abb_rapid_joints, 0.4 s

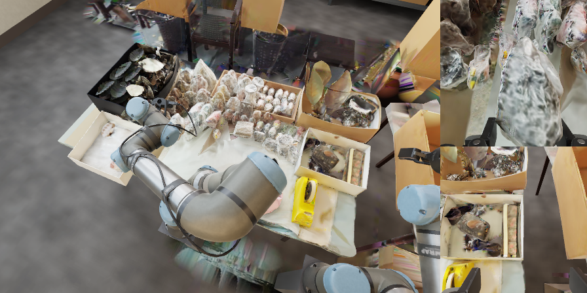R joints -72 -54 -110 -79 82 14, 376 -362 434, 48 0 -88, 3 -100 2, 87. L joints -19 -61 -138 -66 68 58, 315 494 182, 40 -6 -91, 17 -97 14, 59. Camera -156 59 1067, 47 20 -86, 40 -92 0
T_ROB_R: MoveAbsJ [-71.8,-54.4,-110.2,-78.9,82.4,14.1], vmax, fine, tool0;
T_ROB_R: g_MoveTo 87.4;
T_ROB_L: MoveAbsJ [-19.4,-60.9,-138.1,-66.2,68.5,57.7], vmax, fine, tool0;
T_ROB_L: g_MoveTo 58.6;

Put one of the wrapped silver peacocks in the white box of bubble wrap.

T_ROB_L: MoveAbsJ [-2.9,-78.2,-124.1,-72.5,69.3,82.0], vmax, fine, tool0;
T_ROB_L: g_MoveTo 18.6;
